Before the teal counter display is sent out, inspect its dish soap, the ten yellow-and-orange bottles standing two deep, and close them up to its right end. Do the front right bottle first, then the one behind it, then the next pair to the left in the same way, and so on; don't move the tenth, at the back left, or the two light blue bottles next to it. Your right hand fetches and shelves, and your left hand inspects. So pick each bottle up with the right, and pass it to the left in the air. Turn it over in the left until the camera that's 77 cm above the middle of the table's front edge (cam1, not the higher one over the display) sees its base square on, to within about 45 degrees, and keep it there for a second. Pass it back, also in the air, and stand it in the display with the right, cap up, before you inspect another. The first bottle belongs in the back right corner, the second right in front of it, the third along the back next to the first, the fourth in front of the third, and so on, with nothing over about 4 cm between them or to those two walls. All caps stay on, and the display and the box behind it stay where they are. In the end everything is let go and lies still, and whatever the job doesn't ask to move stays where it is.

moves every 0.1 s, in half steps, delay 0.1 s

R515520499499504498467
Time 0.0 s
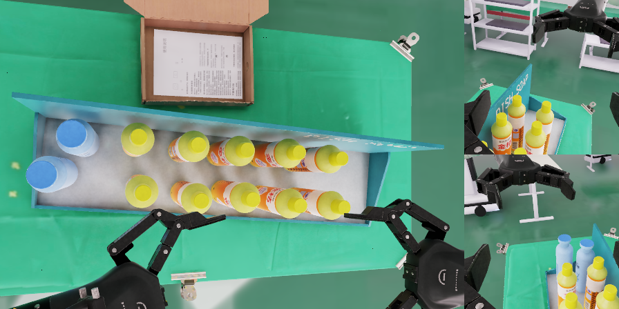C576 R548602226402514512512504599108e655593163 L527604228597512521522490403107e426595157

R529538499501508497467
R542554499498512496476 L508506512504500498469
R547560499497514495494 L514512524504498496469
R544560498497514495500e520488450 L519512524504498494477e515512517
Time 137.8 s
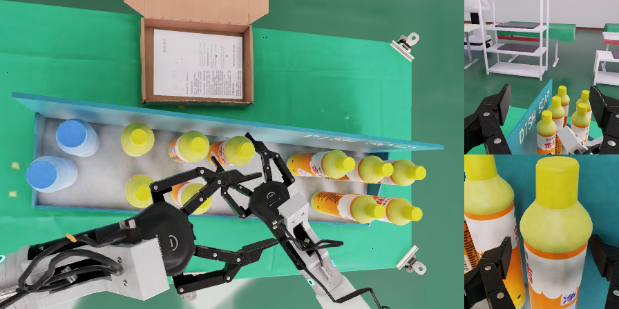C576 R540680264446520582583500555069e615627139 L536612242597500524524499403075e433597169

R504500503500500500469
R501500502499500498484
R501500502499500498485
R502500499500500500486
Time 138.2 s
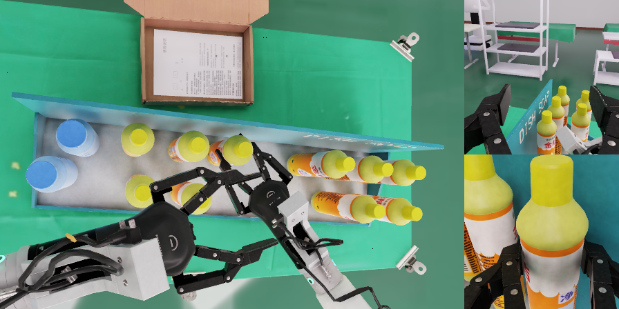C576 R540680265446520582583500555047e615627139 L536612242597500524524499403075e433597169

R502500499500500500487
R503478501
R501456502
R497424495504496503490
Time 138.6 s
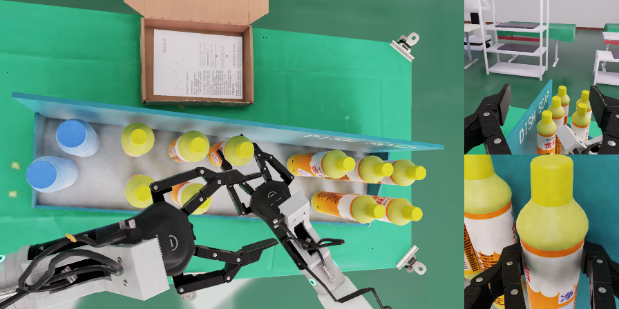C576 R541679265447522582584500555047e618626138 L536612242597500524524499403075e433597169

R494404487507492505490
R497412481509482504490
R498424479510470506490
R503412496508464503490
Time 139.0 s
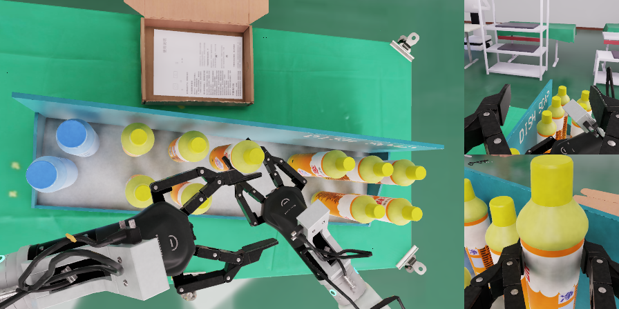C576 R540665260438518577578502563047e629621139 L536612242597500524524499403075e433597169

R508394516508464498490
R512376519510466497490
R511370513507466496490
R510370497506466495490
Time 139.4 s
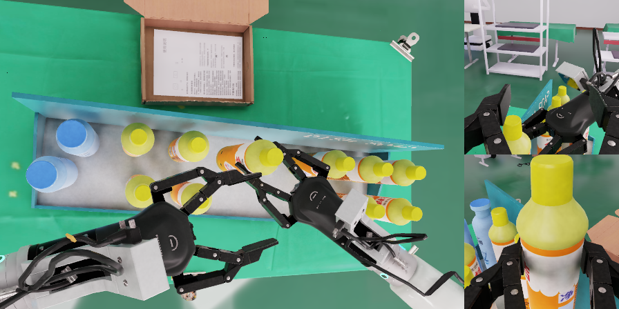C576 R540648259421517559560504580047e648604157 L536612242597500524524499403075e433597169

R513368491509468496490
R513374480507472496490e537410538
R513384471505474497490
R512398465505478497490
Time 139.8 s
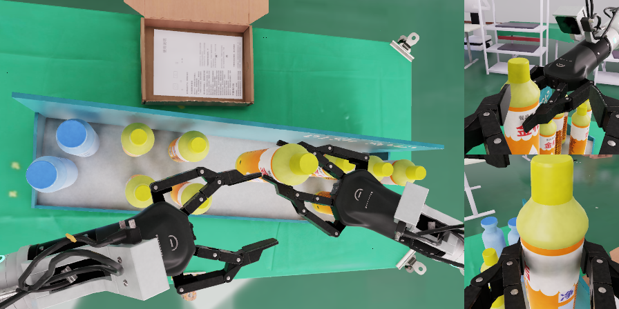C576 R542626255410519540541503591047e658585169 L536612242597500524524499403075e433597169

R513410467505482497490
R511424472505484497490
R507434474504486498490
R503458487503492501490
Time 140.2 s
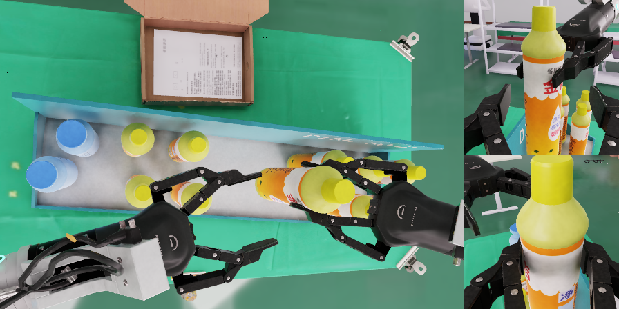C576 R545612248406521529529501596047e661574171 L536612242597500524524499403075e433597169

R499478498
R496490502
R493488499
R493488499
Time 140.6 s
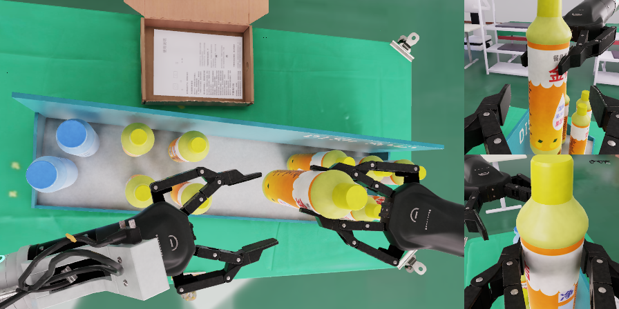C576 R546610247406521527528500596047e661572171 L536612242597500524524499403075e433597169

R493488499
R496490500
R497492499
R497494499
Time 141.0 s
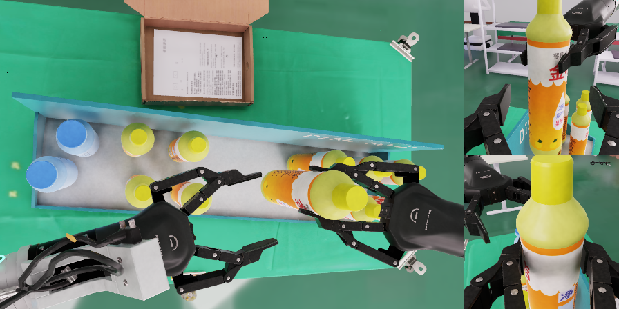C576 R545609247406521527527500596047e661572172 L536612242597500524524499403075e433597169

hold
hold
hold
L520522504
L540544509
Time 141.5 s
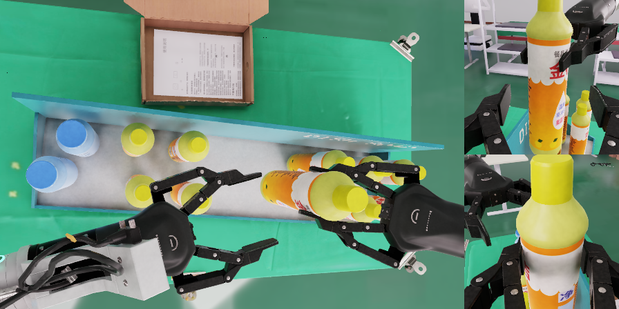C576 R545608247406520526527500596047e661572172 L536612243597500524524499403075e433598170

L537536502
L547520504
L560518513
L549512505
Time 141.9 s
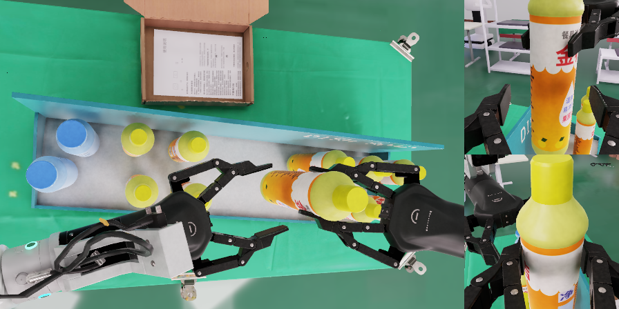C576 R545608247406520526527500596047e661572172 L544619246597501525525499403075e437601172

L544504503
L546504508
L539500503
L521498498
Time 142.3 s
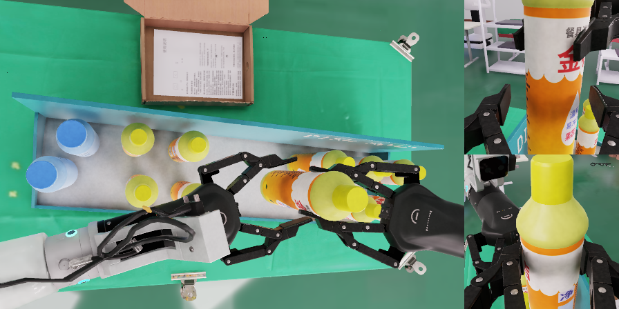C576 R545608247406520526527500596047e661572172 L552621247597501525525499403075e441604174

L508498498502500499460
L505500497500500500460
L504500498500500500468
L502500499500500500485
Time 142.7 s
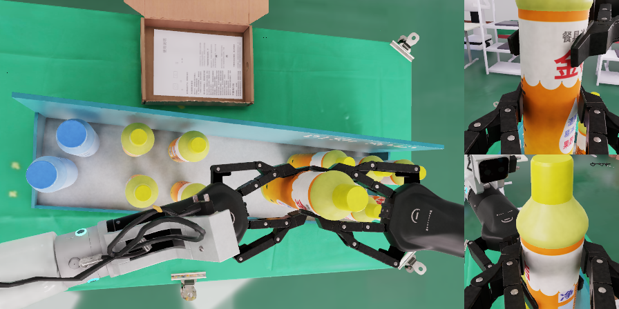C576 R545608247406520527527500596047e661572172 L554620247597500525525499403047e442604174

L504500498500500500486
L502500499500500500487
L501500497500500500488
hold
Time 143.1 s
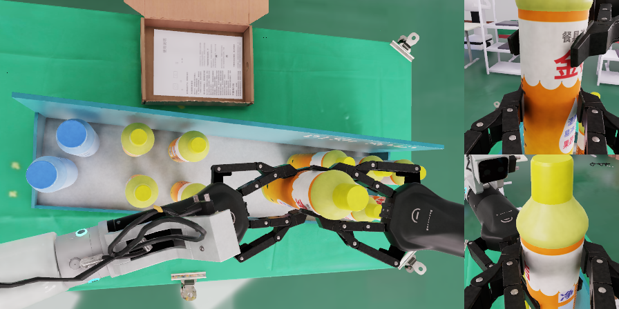C576 R545608247406520527527500596047e661572172 L554620247597500525525499403045e442605174

R501500497500500500527
R502500499500500500527
R508504498499500498519
R517514498498502496505 L499490503
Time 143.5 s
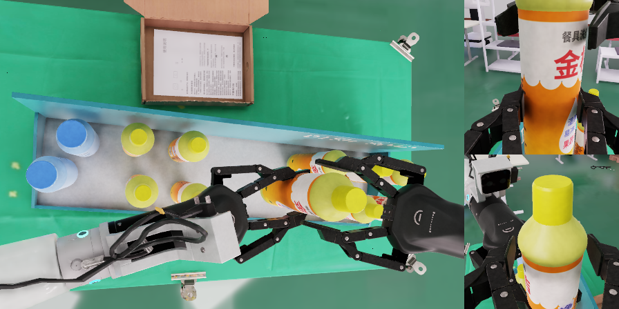C576 R545606246405519526527500596069e661572171 L554622246597502524524499403045e442605173

R542510490 L500488504
R567510482 L499492503
R554512491 L501494502
R551510495499502494500 L501496502
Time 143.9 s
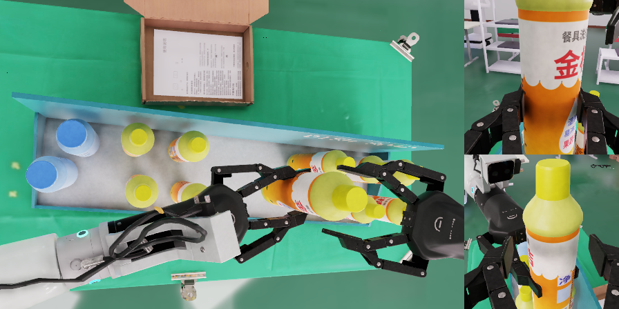C576 R552606244406520527527500596071e663570169 L554621247597501525525499403045e442605173

R563506491497498490500
R572504497496500488500
R547502499500502491500
R536502500497500481500 L500500500471500492490
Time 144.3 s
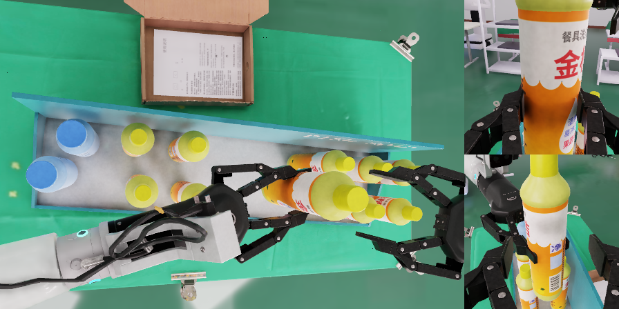C576 R563606243406524526526500596071e664567167 L554621247597501525525499403045e442604174

R538502501493498472500 L500500500451500486490
R534488510499498476500 L499500498460502491490
R524490508496498470500 L499500498437500485490
R521500501493500463500 L498500501406500477490
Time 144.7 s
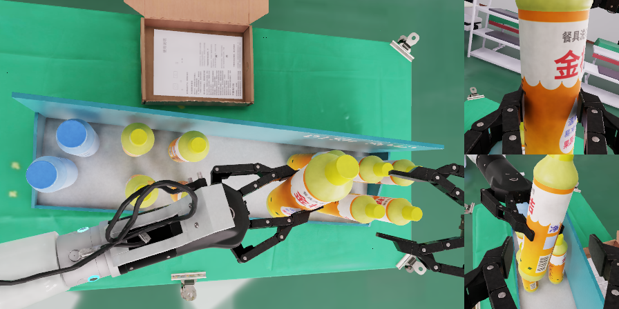C576 R569606242411541523526502597071e665559168 L554621247597500524523465409045e442603175

R508490503498498461500 L498504501398500475490
R504494503497498459500 L497500504398500475490
R494494501498496465500 L499498503409500478490
R488496499498496470500 L497500504421500481490
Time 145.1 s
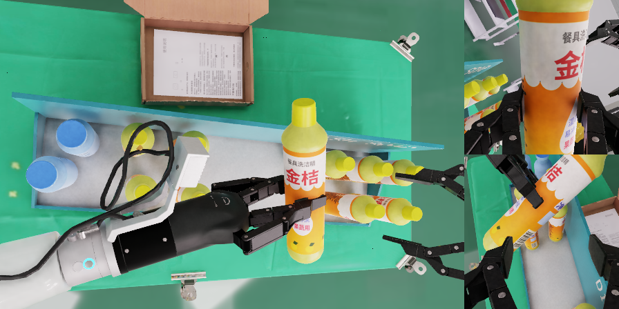C576 R570606241426564519527502596071e662549174 L554621246597500524510409461045e440601176

R491502500496498475500 L496498502437500485490
R490502498498498479500 L497502499432500485490
R492504497496498479500 L498500501419500480490
R492504497498498483500 L498500501438500484490
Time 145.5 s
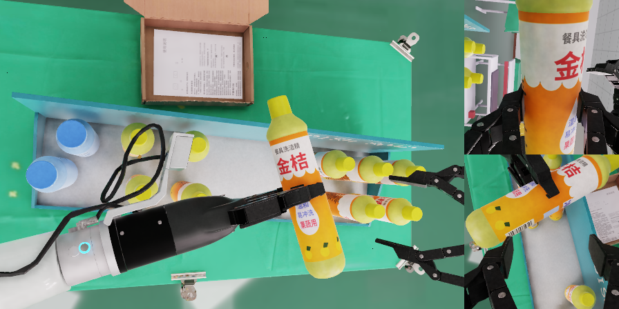C576 R568606240437576516526501597071e657541181 L554621246597500524496402517045e439598177

R496502502500500491500 L498500501431500483490
R502504504 L501500497404500478490
R506506504 L499500498411500479490
R506506504e501486493 L496498502428500482490e496494502
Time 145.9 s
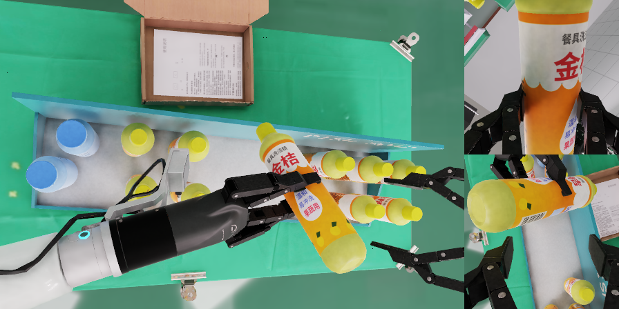C576 R567606240441579515525500597071e654538184 L555621246597500524483431571045e438596178

R506506504e501486493 L496500502462500492490
R505498506
R504502503 L500502496
R503506501 L499504498
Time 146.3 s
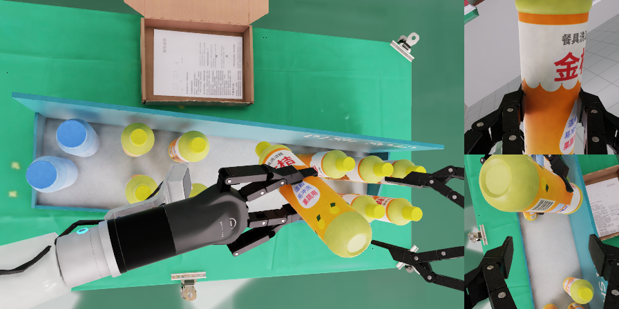C576 R567606240441579516526500597071e654536184 L554621246597500524479451585045e438595179

R503504501 L501504497
hold
hold
hold
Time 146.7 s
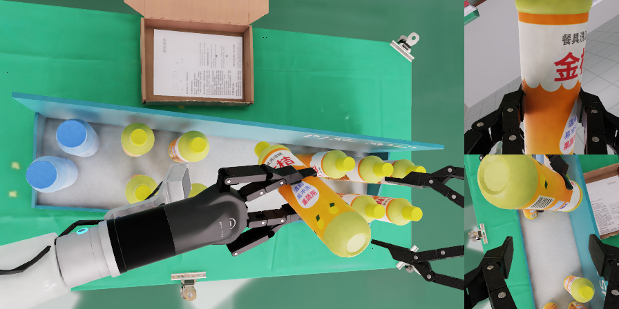C576 R568607240442580515526500597071e654536183 L554621246597501524479451585045e437595179

hold
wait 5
L500500500532500506490
L500500500563500515490
R497498499 L504500498581500520490
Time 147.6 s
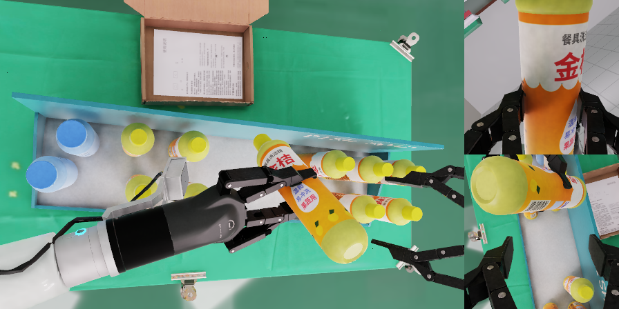C576 R568606240442580515526500597071e654536183 L554621247597501524482436574045e438596178

L503500496597500523490
R496494500499500498500 L503500496602502525490
R494490501 L503504496602502525490
R489484501500498496500e482468509 L504500498602500525490
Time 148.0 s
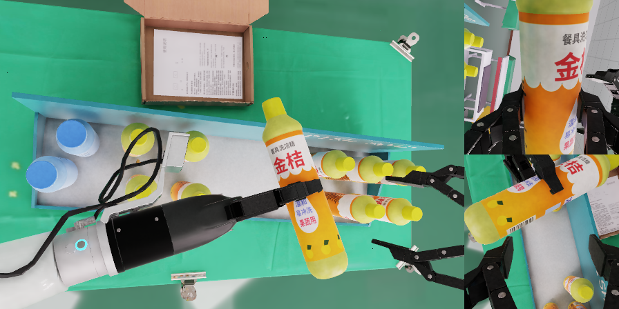C576 R567605241442580516526500596071e654535184 L554621247597501524498400510045e439599177

R487482502499498494500e477460512 L505500497601500523490
R485476505501498493500 L503502496597500523490
R486480503499500494500 L504504498584500521490
R489488501 L504500496559500515490
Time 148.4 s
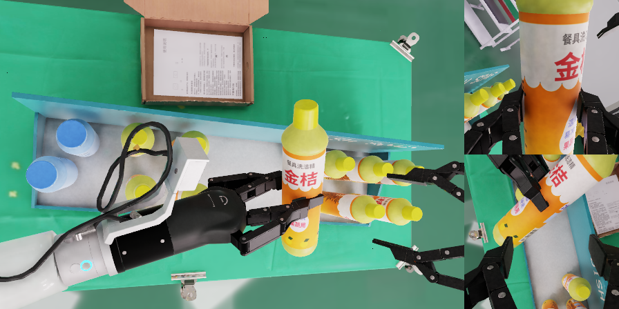C576 R565602241445582515526500597071e650529186 L553621247597500525516423439045e441602175

R491490500500498496500 L504500498554500514490
R493490499 L500500500563500515490
R491488500498500496500 L501500502568500515490
R496494500e485474501 L504500498538500508490
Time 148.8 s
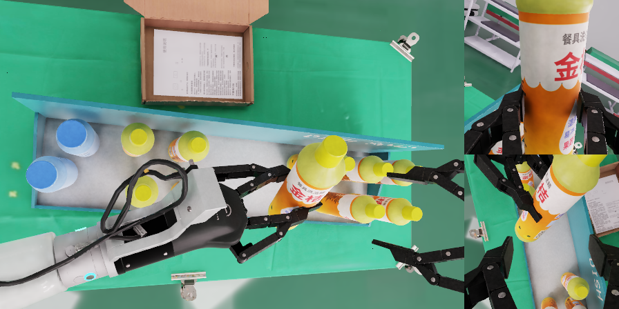C576 R563599242447583514526500597071e647526187 L553621247597500525523462410045e441604174

R495494498e486472498 L504500500538500510490
R495490503501500497500 L503500501562500516490
R495492503 L501496502538500508490
L504498498507502501490
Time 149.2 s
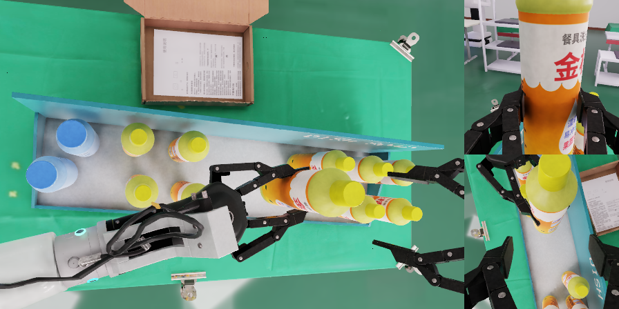C576 R562598242448584514526500597071e645522187 L554621247597501525525498403045e442605174

hold
L502496504e505506497
Le504508496
hold
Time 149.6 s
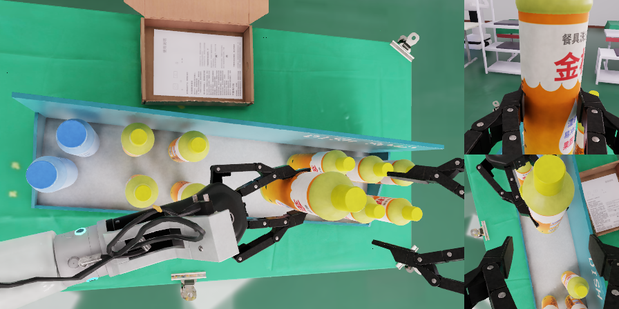C576 R562598242448584514526500597071e645522188 L554621247597501524524500403045e443606174

hold
hold
hold
hold
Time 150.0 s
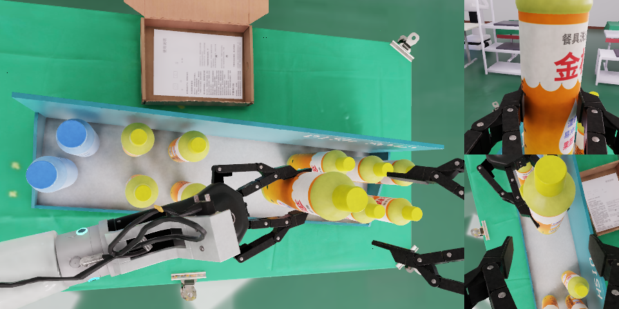C576 R562598242448584514526500597071e644522188 L554621247597500524524499403045e444606174

hold
hold
R482520504
R465540511
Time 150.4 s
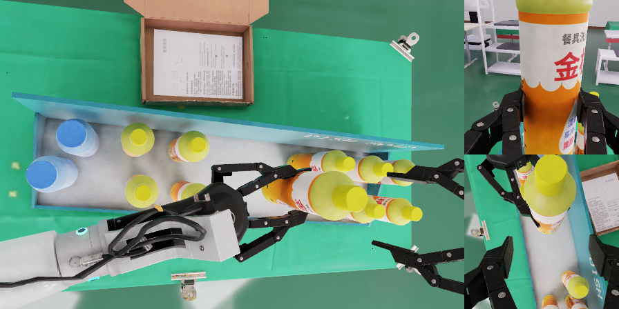C576 R562598242448584514526500597071e644522188 L554621247597500524524499403045e444606174

R452544511
R445536512
R446524509
R453516508
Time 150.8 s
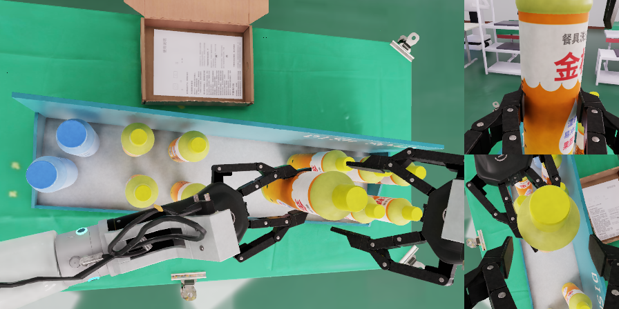C576 R552605245448584514527500596071e641523192 L554621247597500524524499403045e444606174

R469508504
R485506501
R496504502500500500461
R498502501500500500461
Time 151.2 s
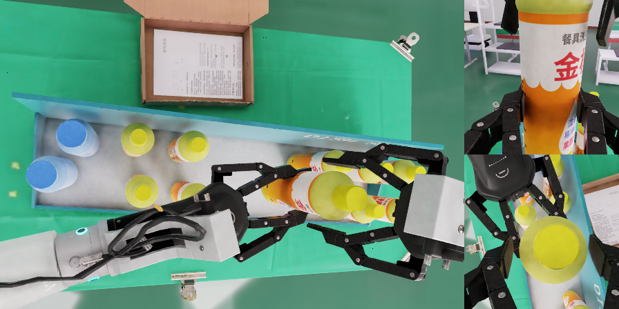C576 R547607246448584514526500597066e637523195 L554621247597500524524499403045e444606174

R497500499500500500472
R497500499500500500483
R497500499500500500484
R498500501500500500485
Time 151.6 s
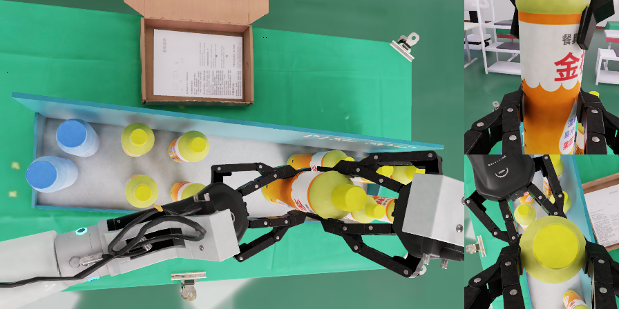C576 R547607246448585514526500597049e637523195 L554621247597501524524499403045e444606174

hold
L500498500500500500532
L499498498500500500532
L490504498500498500524
R498496501 L480514496499498503507
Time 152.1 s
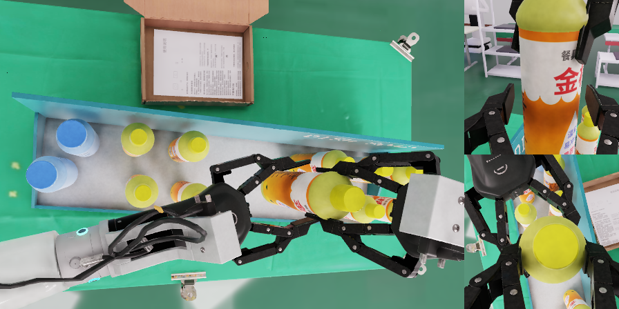C576 R547608246449585514526500597048e637523195 L554619247597499524524500403072e443606174

R513512500500498500490 L456512488
R527528500501496502490 L434510484
R530530501 L437512489
R536538500498500501490 L448490490
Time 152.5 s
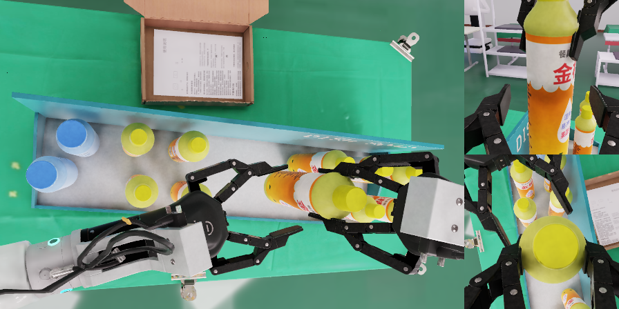C576 R550611245448585513524500597048e639526195 L546619245597499524524500403075e440604171

R543548501501498502490 L453466490
R553558498498498501490 L446458491
R533536499 L462480496
R530536498498500501490 L483500502
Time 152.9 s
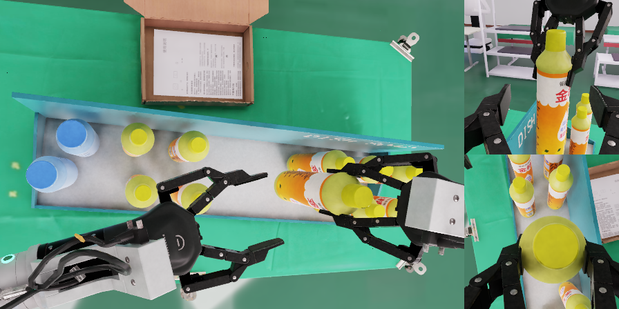C576 R558620245448585512521500598048e645532193 L537611242597499524524499403075e435600169

R538546495 L496508500
R548558494498500501490 L497508499
R533542495 L497510499
R530542494 L497510499
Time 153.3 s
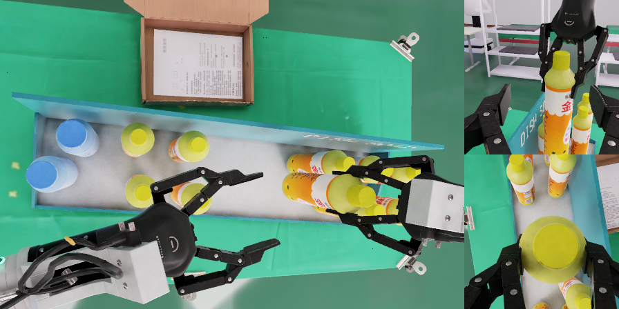C576 R565629244448584510519500598048e649538191 L536611243597499524524500403075e434599168

R534550492501498502490 L498508501
R545562487 L500506500
R532546488 L500504500
R528546488
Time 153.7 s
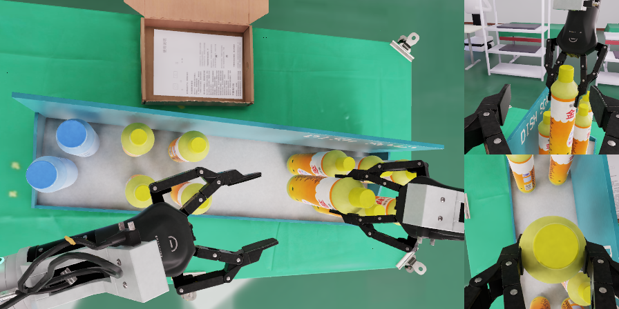C576 R572639243447584510518500598048e653544188 L536611243597500525525500403075e433599168

R529554486
R537566480e522544476 Le496490504
R527546482e516534483 Le496490504
R520548481 L497494504
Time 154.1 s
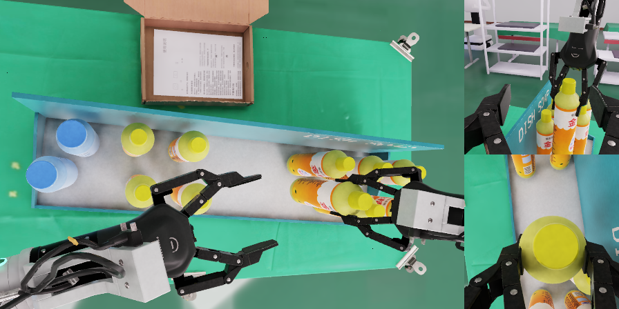C576 R578649240447584510519499598048e656550184 L536612242597500524524499403075e433599168

R521556483 L499496503
R527568478
R522548480
R516548483
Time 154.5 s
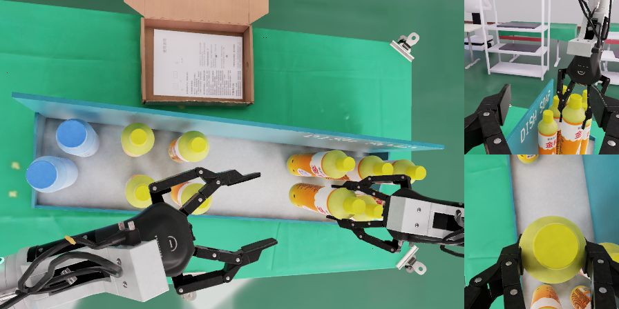C576 R582660237447584510518499598048e658556182 L536612242597500525525499403075e433598168

R513550489499502503490
R512552488
R510542488
R503522492
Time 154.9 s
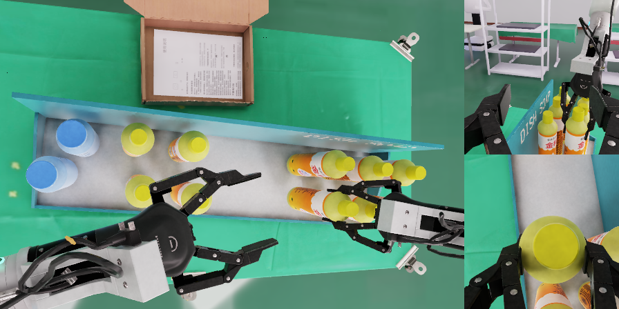C576 R585670236447584511519500598048e659560180 L536612242597500525525499403075e433598168

R498518496
R495518498
R495520498
R494516496
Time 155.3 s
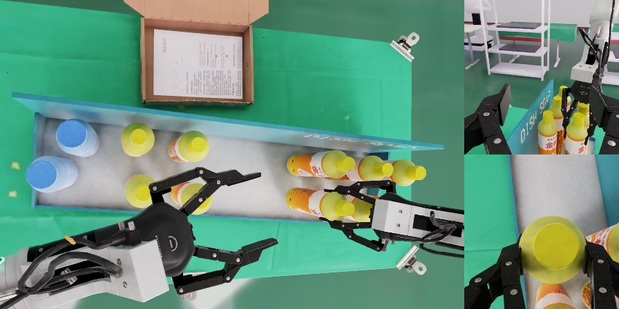C576 R586674235447584511520500598048e658562180 L536612242597500525525499403075e433598168

R495514498
R495512498
R496512497
R497512499
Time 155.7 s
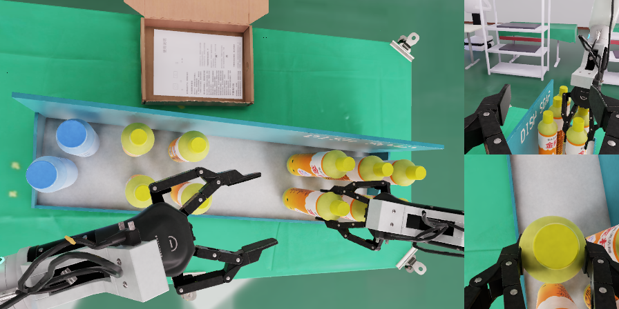C576 R586677235447584511520500598048e658564181 L536612242597500525525499403075e433598168

R496506500
R495502498 Le496492504
R496502497 Le496492504
R498502496
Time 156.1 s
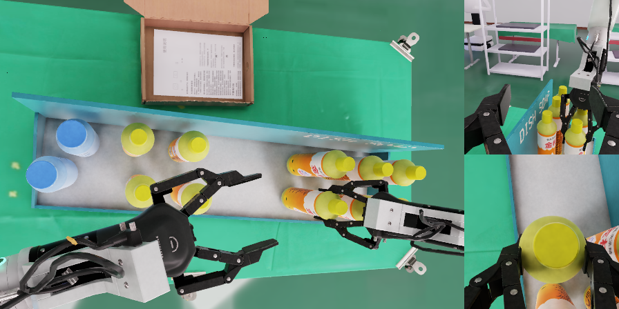C576 R585678235446584511520500598048e658565181 L536612242597500524524500403075e432598169

R498502496
R498502496 L501502497
R498502496
hold
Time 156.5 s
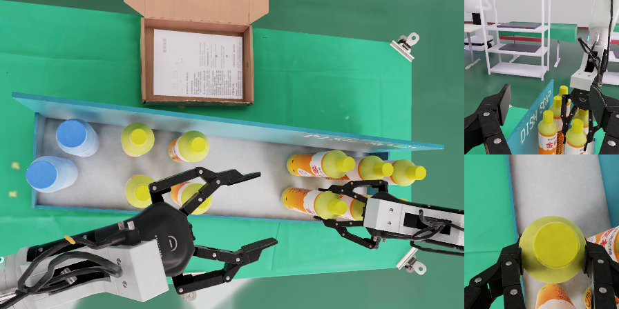C576 R585678235446584511520500598048e658565181 L536612243597500525525499403075e432597169

hold
hold
hold
hold
R501500497500500500519
